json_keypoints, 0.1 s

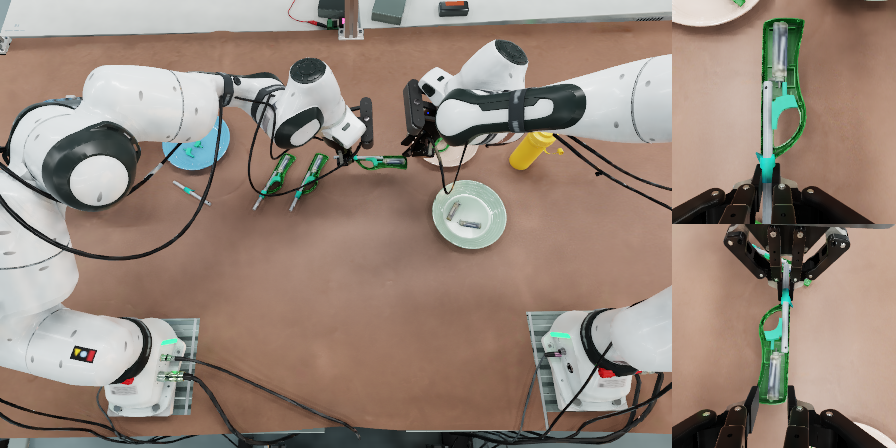R 471 -127 145, -2 40 -91, 100 2 -1, 30. L 480 19 86, -1 -24 -97, -100 2 1, 12. Camera -40 44 1050, 33 1 -95, -2 -100 -2
{"right": {"points": [472.7, -176.0, 254.9, 446.0, -127.9, 145.4, 495.5, -127.1, 144.9]}, "left": {"points": [481.0, 47.8, 202.5, 464.0, 19.0, 86.1, 495.8, 18.5, 86.0]}}

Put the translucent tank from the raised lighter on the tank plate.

{"right": {"points": [464.6, -175.3, 250.7, 441.6, -129.1, 139.6, 491.4, -131.3, 139.5]}, "left": {"points": [479.8, 49.1, 204.5, 469.2, 20.6, 88.0, 489.2, 20.3, 88.0]}}
